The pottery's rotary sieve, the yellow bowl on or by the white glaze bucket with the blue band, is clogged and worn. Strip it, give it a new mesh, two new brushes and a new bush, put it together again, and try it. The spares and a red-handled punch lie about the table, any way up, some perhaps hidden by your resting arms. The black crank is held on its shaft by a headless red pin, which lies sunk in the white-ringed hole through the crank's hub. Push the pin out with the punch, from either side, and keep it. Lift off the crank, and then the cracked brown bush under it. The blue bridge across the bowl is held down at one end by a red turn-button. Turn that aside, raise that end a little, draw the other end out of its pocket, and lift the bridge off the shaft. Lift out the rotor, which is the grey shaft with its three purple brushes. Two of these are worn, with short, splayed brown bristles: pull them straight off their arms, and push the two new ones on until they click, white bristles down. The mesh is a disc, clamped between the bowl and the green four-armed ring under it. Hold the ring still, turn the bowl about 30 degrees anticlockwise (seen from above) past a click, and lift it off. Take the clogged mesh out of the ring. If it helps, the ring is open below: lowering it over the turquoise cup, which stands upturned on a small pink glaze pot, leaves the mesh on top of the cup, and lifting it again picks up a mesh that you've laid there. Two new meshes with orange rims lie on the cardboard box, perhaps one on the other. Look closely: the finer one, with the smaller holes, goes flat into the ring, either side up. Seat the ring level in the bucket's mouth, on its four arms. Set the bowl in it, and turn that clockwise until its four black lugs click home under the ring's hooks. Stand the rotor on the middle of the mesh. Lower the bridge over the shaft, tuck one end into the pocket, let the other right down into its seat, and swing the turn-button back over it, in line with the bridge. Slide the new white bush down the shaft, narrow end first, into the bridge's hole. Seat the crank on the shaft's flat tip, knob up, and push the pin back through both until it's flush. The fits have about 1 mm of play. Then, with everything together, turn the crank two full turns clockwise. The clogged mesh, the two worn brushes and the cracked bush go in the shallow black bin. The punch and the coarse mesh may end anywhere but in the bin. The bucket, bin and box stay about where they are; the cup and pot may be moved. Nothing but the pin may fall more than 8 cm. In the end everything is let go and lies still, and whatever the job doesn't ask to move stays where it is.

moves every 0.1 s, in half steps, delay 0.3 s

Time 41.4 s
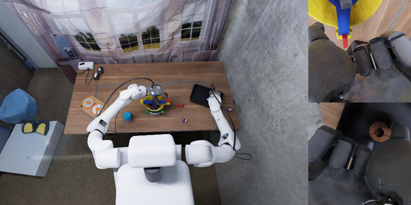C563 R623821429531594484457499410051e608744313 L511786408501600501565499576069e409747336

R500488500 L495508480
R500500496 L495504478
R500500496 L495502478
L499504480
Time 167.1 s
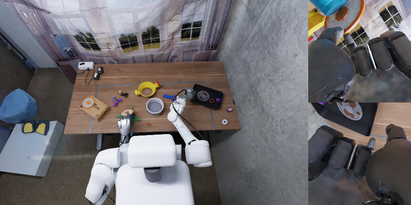C563 R565800431525594522430533436032e566770309 L446799383477556579471418550004e419761248

R466500464500492506500 L498504496500500500506
R458496457500490508500 L498508494500500500506
R443498449499486510500 L498512494
R462502464500490506500 L500508496e512500493
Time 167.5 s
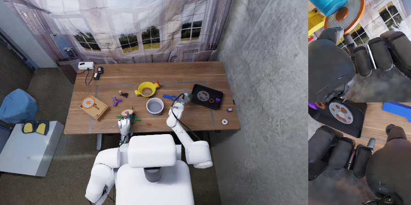C563 R556800423518596523433529432032e566772301 L446799383477556579471418550004e419761248

R462502464500492506500 L500508496e512500493
R454498457500490508500 L496508494
R443498449499486510500 L496510492
R462500464500490506500 L498506494
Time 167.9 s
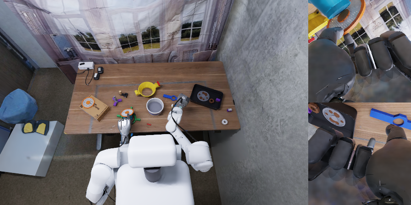C563 R548799415512596524436526427032e567772294 L447800382477556579471418550004e420761248

R462500464500492506500 L498508496
R454498457500490508500 L498508494
R445498447499488510500 L498510494
R462500464500490506500 L500506496
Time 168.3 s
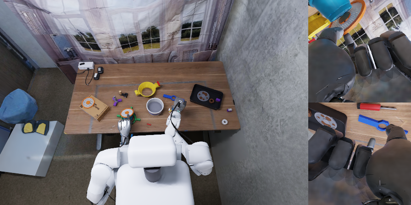C563 R539799407505597524440522423032e568772287 L446802381477557579471418550004e421761247

R462502464500490506500 L500506498500500500508
R454498457502490508500e498494458 L500506498500502500508
R443500447499488510500e497492452 L500508498
R460502462498490508500 L498504500e510502497
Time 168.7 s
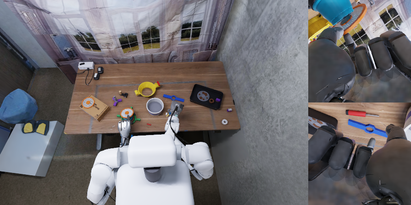C563 R530799399498597524444520419032e569772281 L446804380477557579471418550006e421761247

R460500464500490508500 L498504500502500500507e514502497
R458498461502490506500 L496506498502498500507
R455502455498490508500 L496510498
R462502462498492506500 L498506500
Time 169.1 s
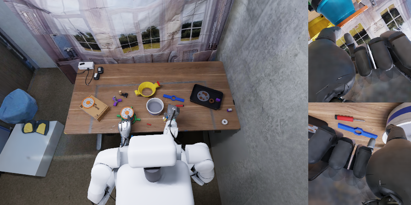C563 R522798391491597524449517416032e569770275 L447805380478557579472418550012e422762247

R477498479500494504500
R491500489 L500504500
L500510498
L500512500500500500516
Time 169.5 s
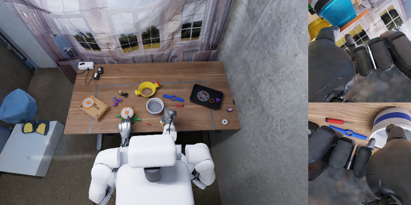C563 R514798384486596523453514413032e569769270 L446807380477557579471418550016e424762247

L500508500500500500516
L504502494500500498509
L507500488
L509498484
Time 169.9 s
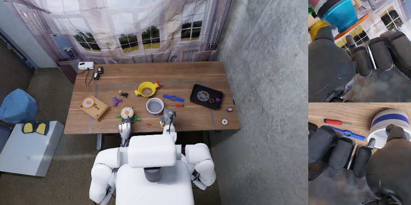C563 R514798383485596523454514412032e570769270 L446809379476557579472418550027e424762248

L509496484
L507496484e515494485
L507496484e515494483
L501498488
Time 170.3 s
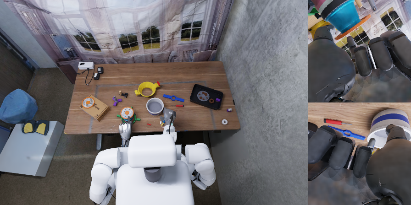C563 R514798383485596523454514412032e570769270 L447810378477557579471419550031e425762247

L500496494
L500496498
L498496500
L498496500
